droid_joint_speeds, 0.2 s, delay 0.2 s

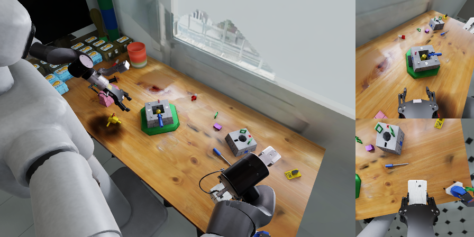R joints 36 105 -55 -116 135 45 -33, 312 -428 112, 24 5 -97, -22 -97 -11, 54. L joints -73 78 103 -130 -84 33 15, 336 155 70, 39 -43 -81, -68 -73 7, 70. Camera 49 -447 735, 45 43 -78, 69 -73 0

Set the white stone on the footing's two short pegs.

[0.06, 0.00, -0.01, 0.04, 0.05, 0.15, 0.33, 0.81, 0.10, 0.19, 0.08, 0.02, 0.32, -0.51, -0.34, 0.00]
